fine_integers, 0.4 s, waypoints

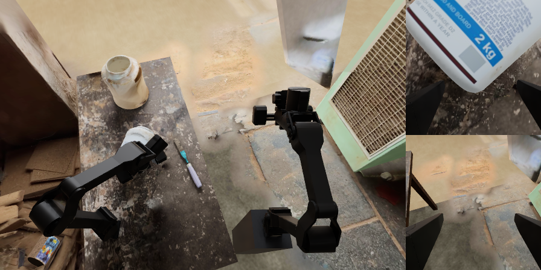R 355 -301 281, 76 1 -65, 1 -100 -1, 86. L 226 196 88, 30 23 -93, 54 -84 -3, 86. Camera -112 -43 943, 49 0 -87, -1 -100 0
35527,-30141,28117,-28415,-142,-13155,8600,22637,19597,8793,-28383,-8310,-5331,8578

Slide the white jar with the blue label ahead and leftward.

35504,-30141,28058,-28431,-153,-13129,8600,22686,19737,7942,-28379,-8325,-5324,8579
